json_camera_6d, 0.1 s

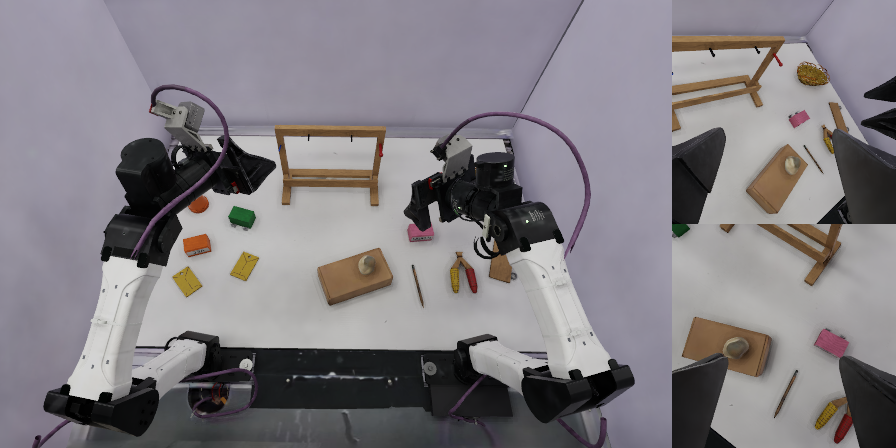R 191 -51 788, -47 -31 82, 84 -44 32, 90. L -155 -115 698, 60 -61 52, 74 17 -65, 91. Camera 974, 1 -50 -87
{"right": {"position": [0.191, -0.051, 0.788], "rotation": [-0.268, -0.842, -0.469, 0.839, -0.443, 0.316], "gripper": 0.090}, "left": {"position": [-0.155, -0.115, 0.698], "rotation": [-0.303, -0.776, -0.553, 0.742, 0.172, -0.648], "gripper": 0.091}}

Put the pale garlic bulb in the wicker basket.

{"right": {"position": [0.174, -0.030, 0.805], "rotation": [-0.277, -0.852, -0.444, 0.858, -0.427, 0.284], "gripper": 0.090}, "left": {"position": [-0.155, -0.115, 0.698], "rotation": [-0.303, -0.776, -0.554, 0.742, 0.172, -0.648], "gripper": 0.091}}
